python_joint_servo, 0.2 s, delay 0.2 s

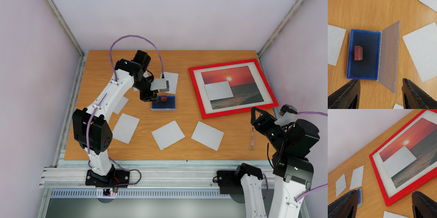R joints -19 32 47 -44 -22 26, 226 -316 279, 89 9 -44, -19 -81 -55, 54. L joints -22 110 103 -71 26 60, 351 84 176, 0 -47 -88, -100 -8 4, 42. Camera -34 54 891, 41 -1 -91, 1 -100 1
right.servo_j([-0.331, 0.560, 0.827, -0.769, -0.392, 0.459])
right.gripper.move(0.054)
left.servo_j([-0.378, 1.925, 1.795, -1.238, 0.459, 1.054])
left.gripper.move(0.042)

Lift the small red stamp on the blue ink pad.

left.servo_j([-0.373, 1.888, 1.810, -1.270, 0.457, 1.050])
